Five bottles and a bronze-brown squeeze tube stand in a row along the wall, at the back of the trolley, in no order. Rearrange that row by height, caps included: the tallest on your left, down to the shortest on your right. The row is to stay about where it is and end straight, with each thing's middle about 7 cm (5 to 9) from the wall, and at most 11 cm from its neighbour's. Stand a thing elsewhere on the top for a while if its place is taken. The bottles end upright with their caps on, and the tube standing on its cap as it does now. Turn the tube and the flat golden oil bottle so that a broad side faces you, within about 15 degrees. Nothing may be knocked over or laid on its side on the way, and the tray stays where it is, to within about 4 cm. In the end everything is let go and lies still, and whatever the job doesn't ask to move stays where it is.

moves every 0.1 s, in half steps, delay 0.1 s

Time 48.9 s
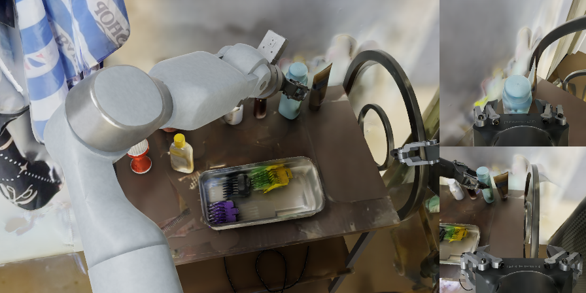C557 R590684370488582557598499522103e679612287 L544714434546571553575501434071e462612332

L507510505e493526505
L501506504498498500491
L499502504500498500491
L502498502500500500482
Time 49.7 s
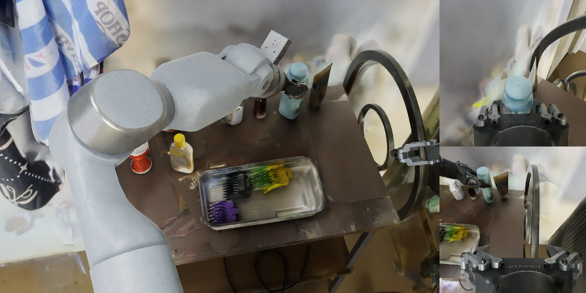C557 R590684370488582557598499522103e679612287 L545715435546571553575501433052e462615332

L500500500500500500491
L500492500500500500491
L500486500
L500476498
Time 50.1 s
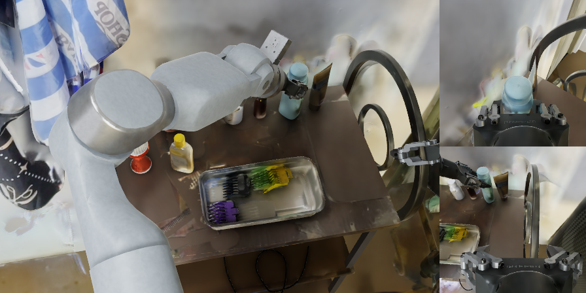C557 R590684370488582557598499522103e679612287 L545715435546571553575501433052e462615332

L500466498e483492492
L500474500e485498494
L502488502
hold
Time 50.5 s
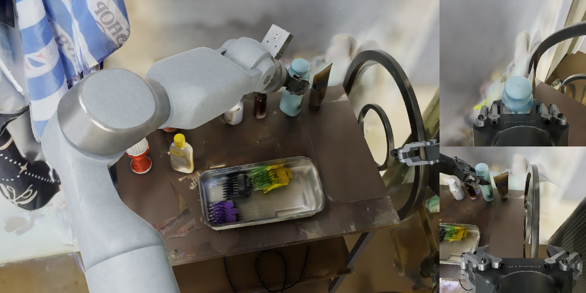C557 R590684370488582557598499522103e679612287 L546711435546571553575501434052e460614331

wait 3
L493496491500496498490
L489496480500494498490
L488496472500492500490
L492494471500492500490
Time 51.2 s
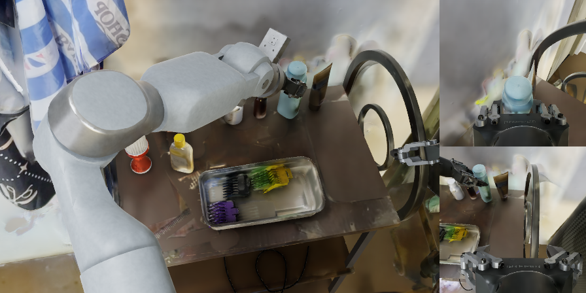C557 R590684370488582557598499522103e679612287 L543712432544571555577501436052e457614330

L497494477
L493496481500494498490
L486494482502490498490
L483494476500490500490
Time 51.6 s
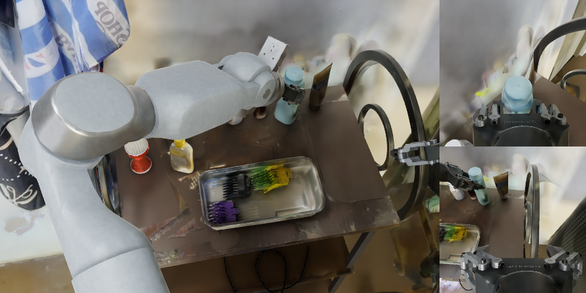C557 R590684370488582557598499522103e679612287 L541711428541571557580501441052e454612328

L485494474500490500490
L485494476500490498490
L485496474500490498490
L490496483500494500490
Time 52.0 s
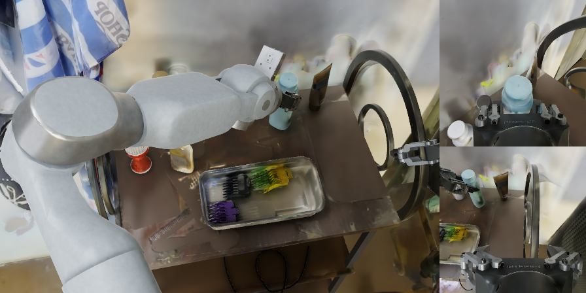C557 R590684370488582557598499522103e679612287 L537711424537571560585501447052e450611326

L492494485500492500490
L482494485502488500490
L478494481502486498490
L479496479500486498490
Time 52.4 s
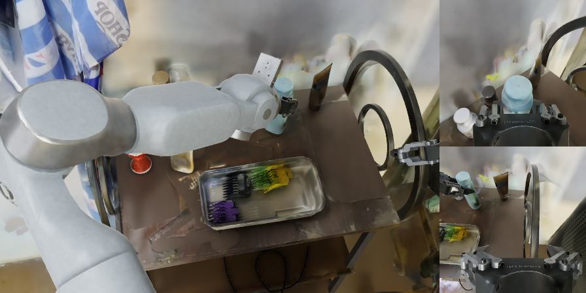C557 R590684370488582557598499522103e679612287 L533711420532571563589501454052e447610324

L481496479500486500490
L490494486500492500490
L487494488500492498490
L477494491500486498490
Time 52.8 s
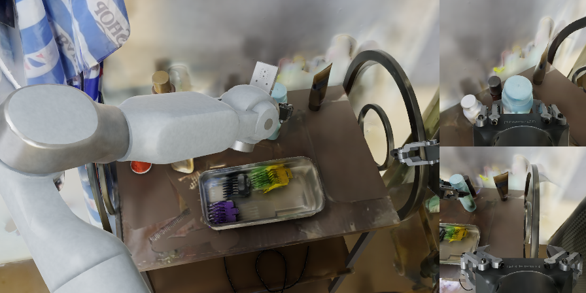C557 R590684370488582557598499522103e679612287 L530711417526571565592501461052e445610323

L473496488500484500490
L478494487502486500490
L479494489502488498490
L477496489500486498490
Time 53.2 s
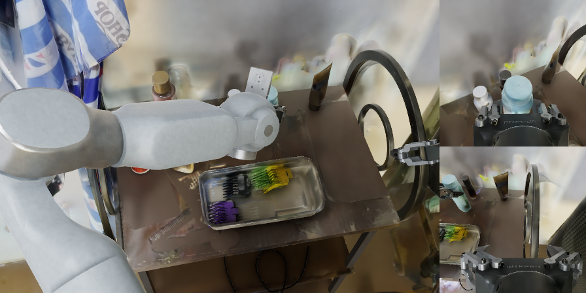C557 R590684370488582557598499522103e679612287 L524711415519571568596501471052e443610322

L473496490500484500490
L473494492500486500490
L473494492500486500490
L476494495502486500490
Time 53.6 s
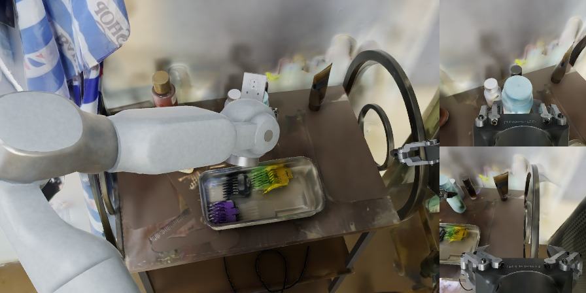C557 R590684370488582557598499522103e679612287 L519711413513571569598501480052e441610321

L478496497502486498490
L476496497500486498490
L470498498500486500490
L472498498500486500490
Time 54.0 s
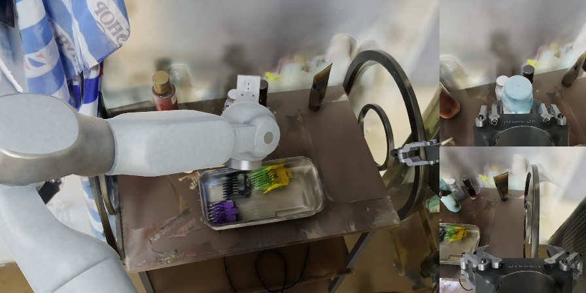C557 R590684370488582557598499522103e679612287 L514710412506571570600501491052e440610320

L474498498500486500490
L474498500500486500490
L473500504500486498490
L471500506502486498490
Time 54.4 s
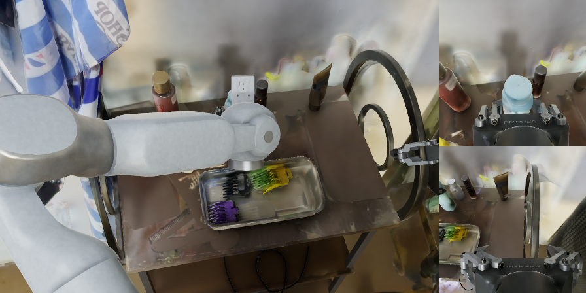C557 R590684370488582557598499522103e679612287 L508710412498571571600501502052e440610320

L467500508502484500490
L469502506500484500490
L481500504500490500490
L485500508500492500490
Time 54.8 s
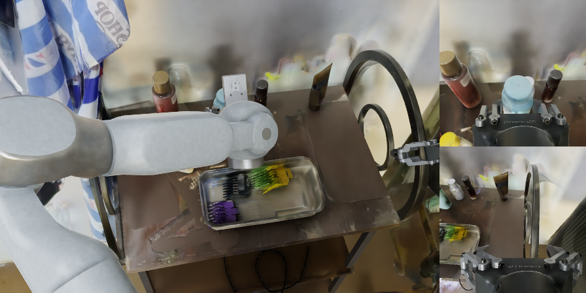C557 R590684370488582557598499522103e679612287 L502710413491570570599501512052e440611320

L480500513500490500490
L474500517500488500490
L474500517500488500490
L474500517502488500490
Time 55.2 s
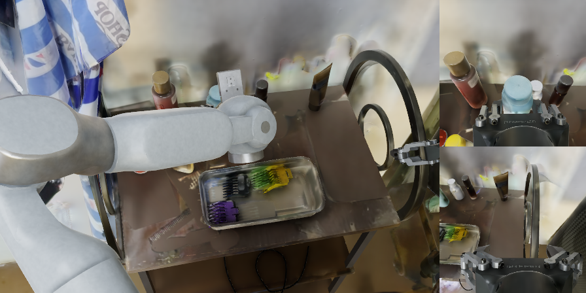C557 R590684370488582557598499522103e679612287 L497710415486571569598501519052e440611320

L474500517502488500490
L477504519500490500490
L481504524500492500490
L480502526500492500490
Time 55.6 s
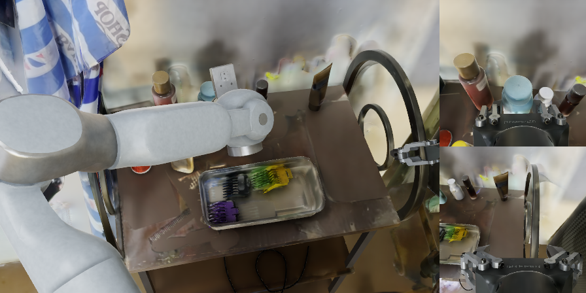C557 R590684370488582557598499522103e679612287 L492711418481570568597501526052e441612321

L481504524500492500490
L481504524500492500490
L486502516e497516504
L487504518e496518501
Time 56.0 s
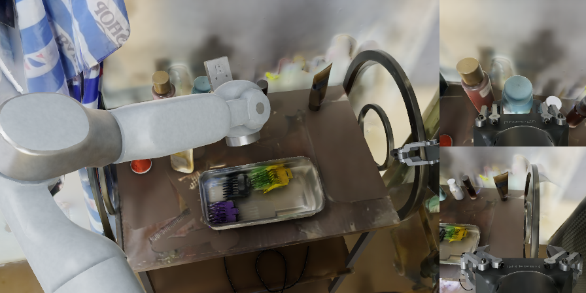C557 R590684370488582557598499522103e679612287 L489712422478571567595501531052e442614323

L489508523
L484512526
L491506521
L494506513
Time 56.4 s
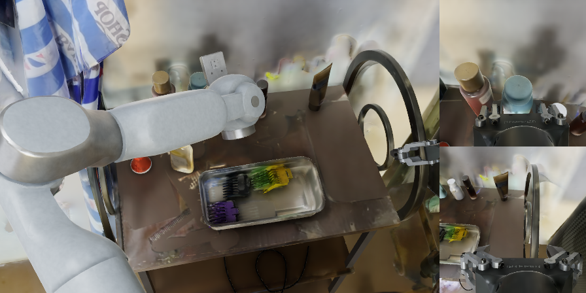C557 R590684370488582557598499522103e679612287 L487713426477571567595501532052e442617323

L497508510
L497510506
L498508502
L500506500500500500515
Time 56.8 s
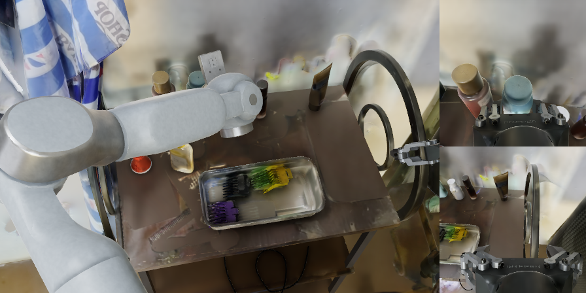C557 R590684370488582557598499522103e679612287 L486714428477571567595500532052e443618324

L500502500500500500515
L500502500502500500513
hold
L501504496
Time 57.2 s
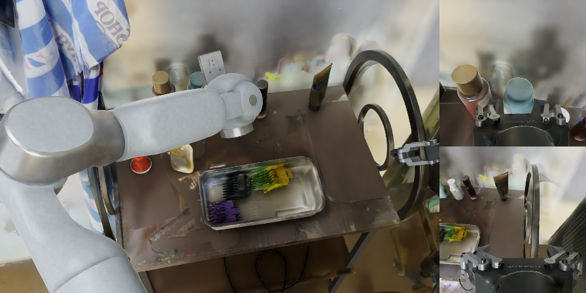C557 R590684370488582557598499522103e679612287 L486714429477570568595500532065e443618324

L498504498
hold
hold
L503494490
L506484483
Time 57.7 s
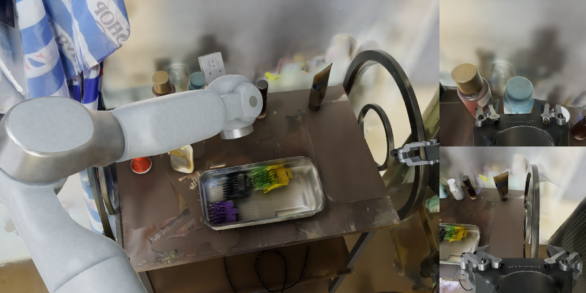C557 R590684370488582557598499522103e679612287 L486715428477570568595500532066e443618324

L507476481
L504474482
L506474483
L508472483
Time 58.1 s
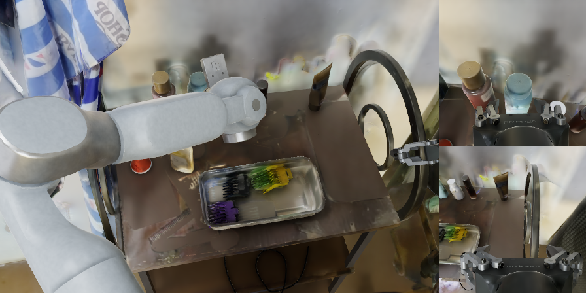C557 R590684370488582557598499522103e679612287 L487712424477570567595501532066e442616322

L510470483
L509472481e487496490
L509472481e485498490
L509474481
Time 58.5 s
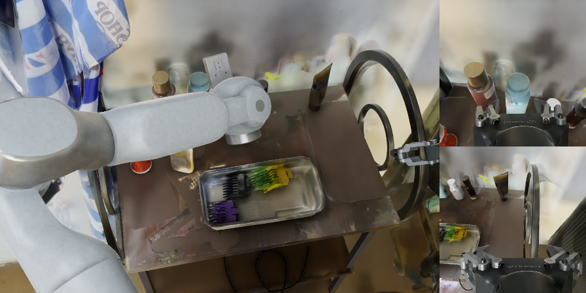C557 R590684370488582557598499522103e679612287 L489707420477570567595501532066e440614321

L509476481
L508474483500500500491
L508474483500500500491
L508472483500500500489
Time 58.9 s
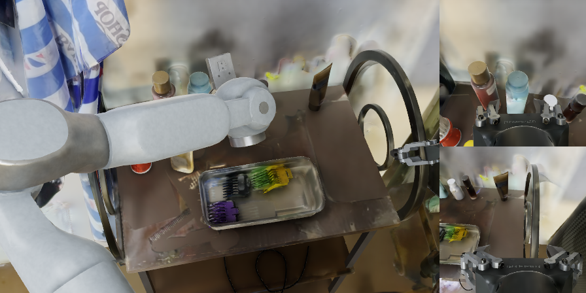C557 R590684370488582557598499522103e679612287 L490703416477570567595501532062e438612319

L507472481500500500494
L509472481e487498490
L506476485e489502492
L505488493
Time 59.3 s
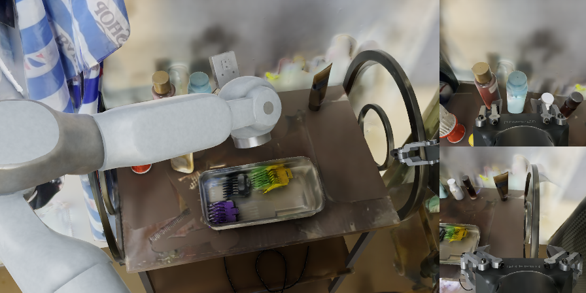C557 R590684370488582557598499522103e679612287 L491699412477571567595501532054e437611318

L502496498
L500496502
L500496502
L500496502
L500496502
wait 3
L520506513504506501500e511506510
L583526542512520504500e545522540
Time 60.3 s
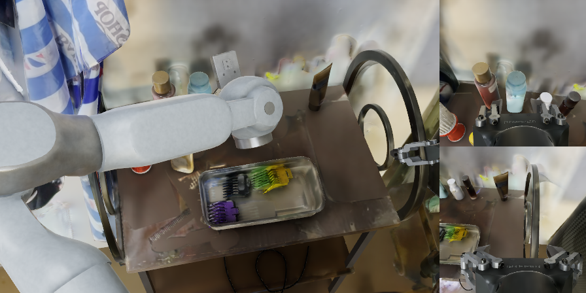C557 R590684370488582557598499522103e679612287 L492698412477570568595501531054e438612319

L667558563518540504500e591544573
L735582556520554503500e622566583
L756586533520558501500e631578572
L738578500516552500500e618574552
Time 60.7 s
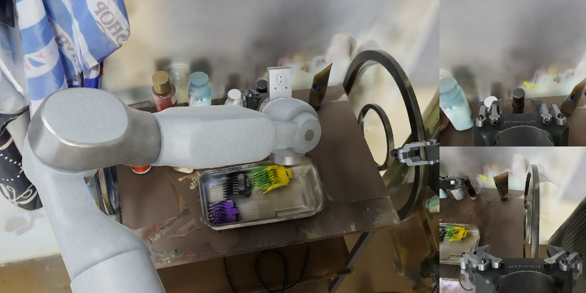C557 R590684370488582557598499522103e679612287 L522706423495561579600501506054e452618329

L657552489510534499500e579552529
L563524495504514499500e533522511
L505504505
hold
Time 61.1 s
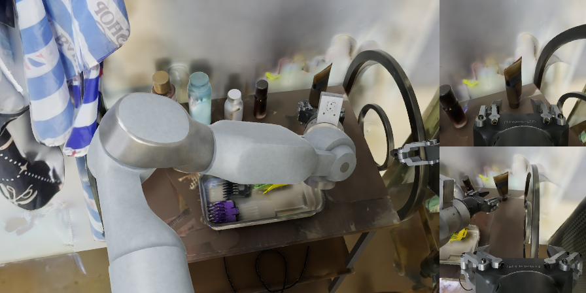C557 R590684370488582557598499522103e679612287 L557716423516554582598501480054e469629336

hold
hold
L501508510
L504514519
L503520523
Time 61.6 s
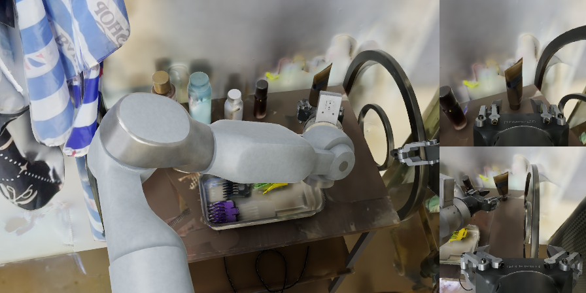C557 R590684370488582557598499522103e679612287 L557716424517554583598501480054e469629336

L503522523
L500514514
L502514514
L506518517
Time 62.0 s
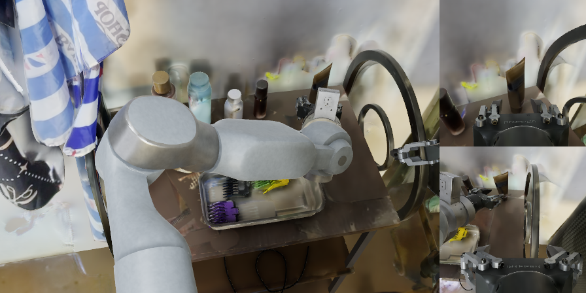C557 R590684370488582557598499522103e679612287 L557719428516554583598501480054e471632337

L505522523
L503522525
L503520523
L502514512
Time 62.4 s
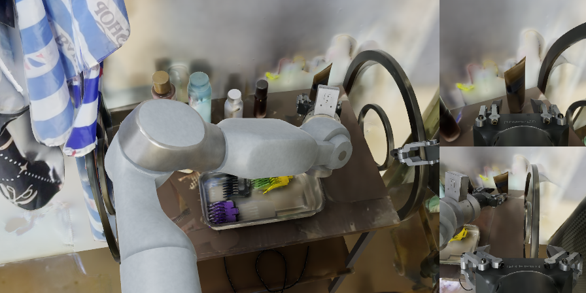C557 R590684370488582557598499522103e679612287 L558722433517554583598501480054e474634337

L503512510
L504514513
L504516515
L502516514
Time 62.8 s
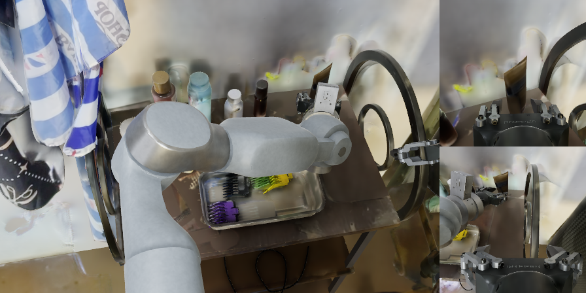C557 R590684370488582557598499522103e679612287 L559724436517554583598501480054e476636338

L504514513
L501510506
L501510504
L503512506e516500502
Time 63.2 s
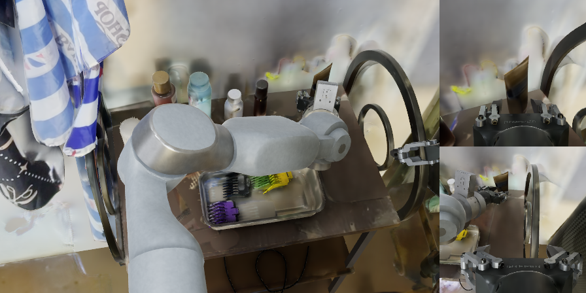C557 R590684370488582557598499522103e679612287 L559726438516553583598501480054e478638338

L505512507e518500502
L503506508
L501502506500498500491
L500504500500498500491
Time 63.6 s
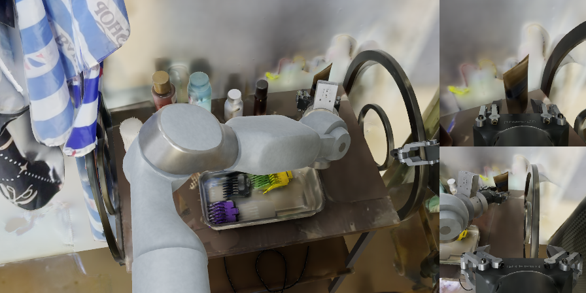C557 R590684370488582557598499522103e679612287 L559727440516554583598501480053e479638338

L503506496500500500482
L503504496500500500482
L501504496498500500482
L503504496498500500482
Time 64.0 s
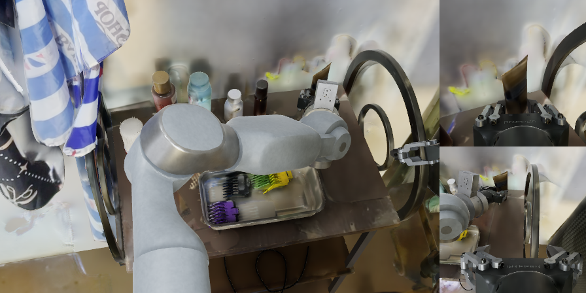C557 R590684370488582557598499522103e679612287 L559727440516553583598501480038e480638338

L503504496498500500491
L500504498500500500491
L500498498500500500491
L502490498
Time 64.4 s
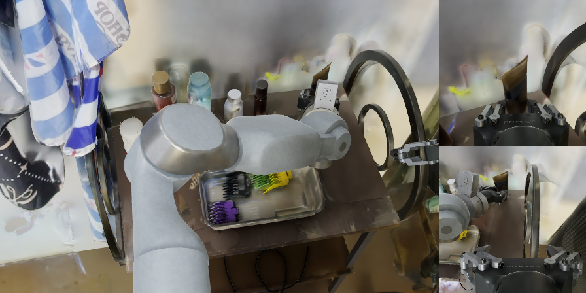C557 R590684370488582557598499522103e679612287 L559727440516553583598501481038e480638338

L503480494
L501470494
L500472502
L499482506
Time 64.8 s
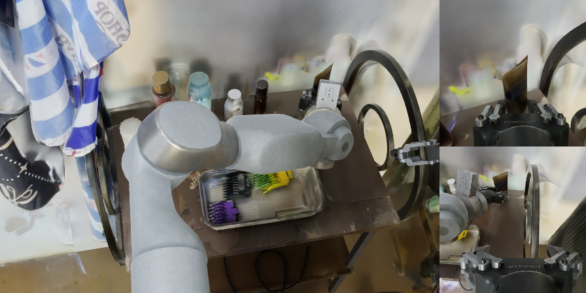C557 R590684370488582557598499522103e679612287 L560725438516554582598501480038e479636338

L497490504
L497490506
L497490508
L499490506
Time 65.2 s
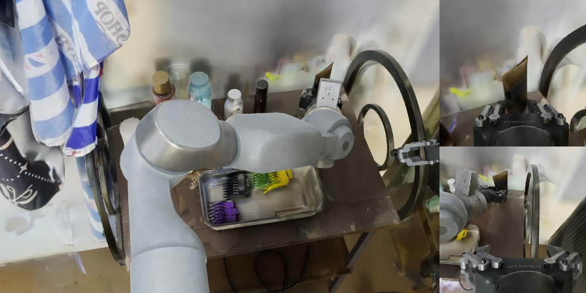C557 R590684370488582557598499522103e679612287 L560724438516554583598501480038e479636338

L499494504
L500496502
hold
hold
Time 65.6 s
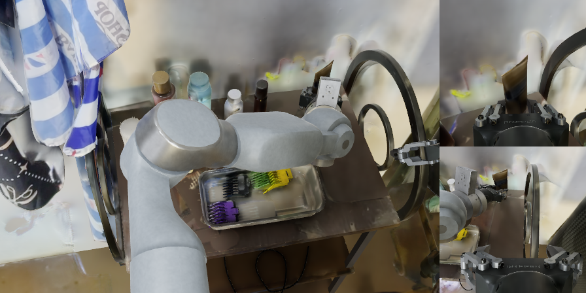C557 R590684370488582557598499522103e679612287 L560724439516554583598501480038e478635338

L495498489500504500490
L493498479500506500490
L492500471500508500490
L497504465498510502490
L496504471498508502490
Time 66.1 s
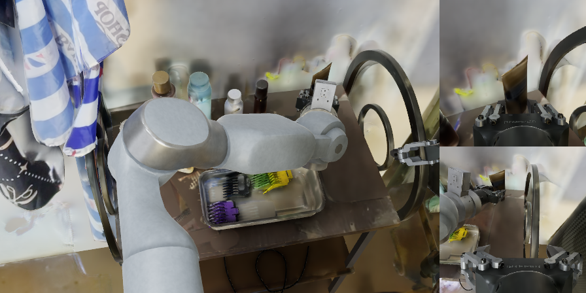C557 R590684370488582557598499522103e679612287 L558723436518553583597501478038e475634338

L491502475500510500490
L488502472500512500490
L479504473500512502490
L486502472500512500490
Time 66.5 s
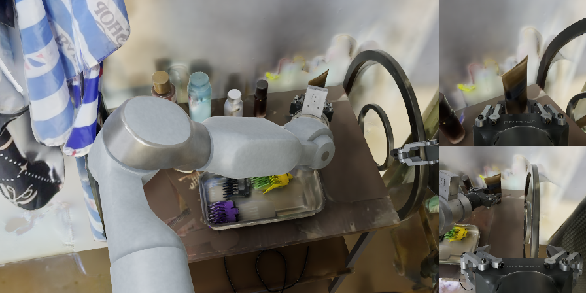C557 R590684370488582557598499522103e679612287 L555722431524554581596501471038e468631336

L484504472498512500490
L484504472498512500490
L485502474500512502490
L483506474500512502490
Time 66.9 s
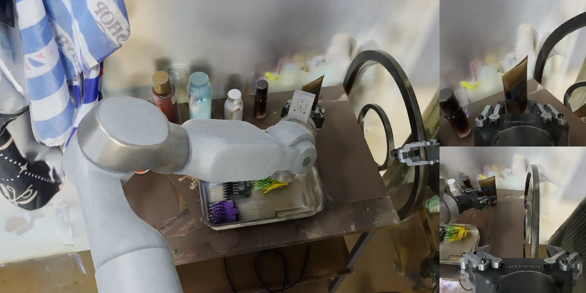C557 R590684370488582557598499522103e679612287 L552722427531554579593501463038e461628334

L481504475498514500490
L477504477498514500490
L477504479500512502490
L479506475500514502490e478478487
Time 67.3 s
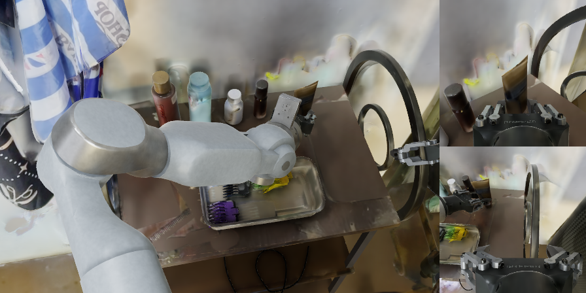C557 R590684370488582557598499522103e679612287 L548722423538554576589501455038e454626331

L479506475498514500490e478478487
L484502486500508500490
L486504486500508500490
L485504480500512500490
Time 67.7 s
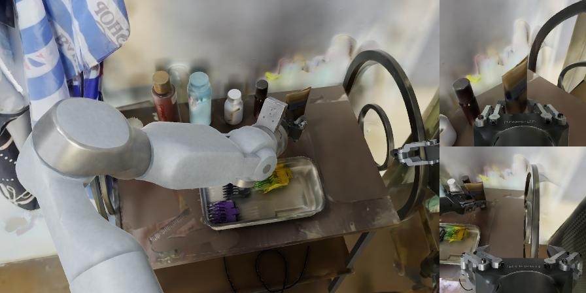C557 R590684370488582557598499522103e679612287 L545722419543554572585501448038e450622329

L472504480500510502490
L474504480498512502490
L479504477498514500490
L472506480500512500490
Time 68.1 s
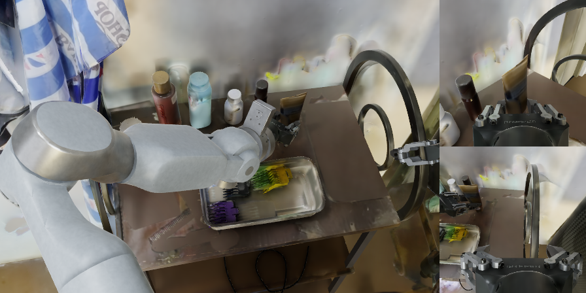C557 R590684370488582557598499522103e679612287 L541722416549554568581501441038e445621326

L484506486500506500490
L486504486498506500490
L482502481500508500490
L470506482500508502490
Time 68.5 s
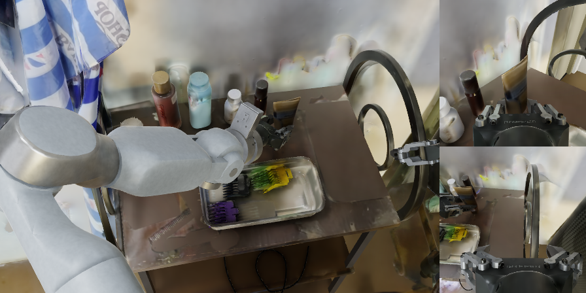C557 R590684370488582557598499522103e679612287 L537722413553554565577501436038e441620323

L475508478498510502490
L476506481498510500490
L480506487
L482512487
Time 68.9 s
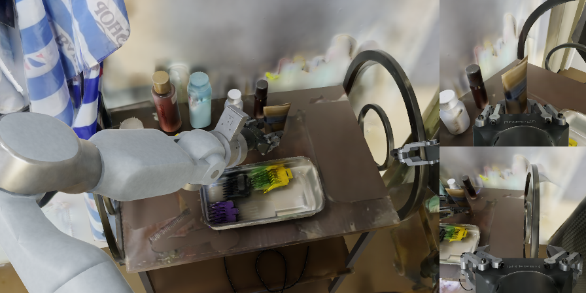C557 R590684370488582557598499522103e679612287 L532723410557554562573501432038e437619320

L484514486500504500490
L480522481
L485524488
L495524493
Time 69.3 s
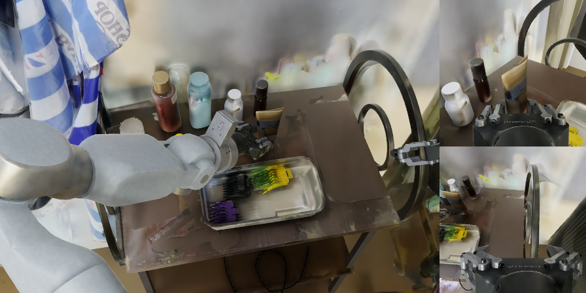C557 R590684370488582557598499522103e679612287 L528725408558554561572501431038e435619318

L499518496
L501514496
L501510494500502500514
L503508494500502500511
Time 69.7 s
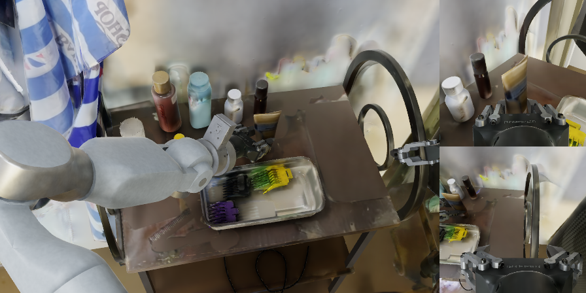C557 R590684370488582557598499522103e679612287 L528727408558554561572501431038e435621319

L501508494498500502509
L501510494
L501508494
L501506496
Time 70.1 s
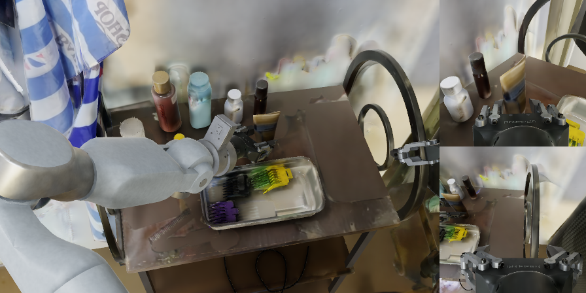C557 R590684370488582557598499522103e679612287 L528727408558554561572501431048e435621319

L499504496
L493496491
L486490484
L480482483
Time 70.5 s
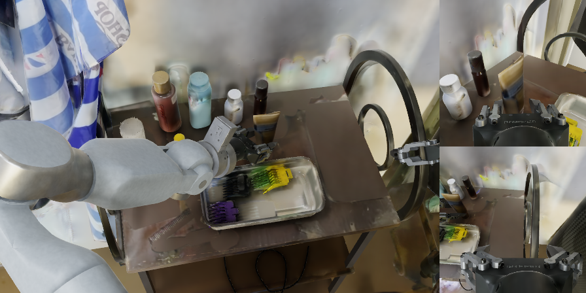C557 R590684370488582557598499522103e679612287 L527727406558554561572501430048e434620318

L482482481
L489488488
L489488488
L484486486
